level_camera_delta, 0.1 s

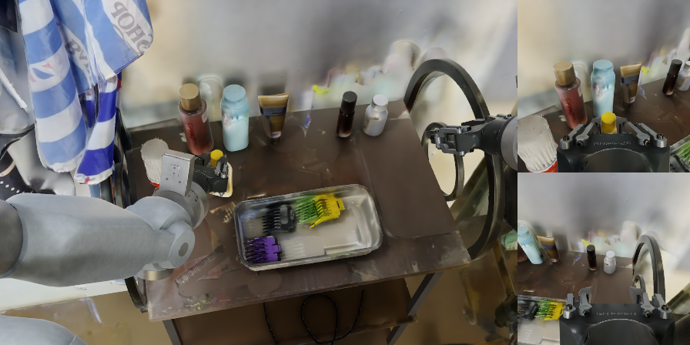R 294 696 540, -20 72 67, 96 0 28, 58. L -73 824 579, 22 54 81, 97 0 -26, 23. Camera 957, 0 84 55, 100 0 0

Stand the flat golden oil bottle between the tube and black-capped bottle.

R500500500500500500501 L512500505500500500489
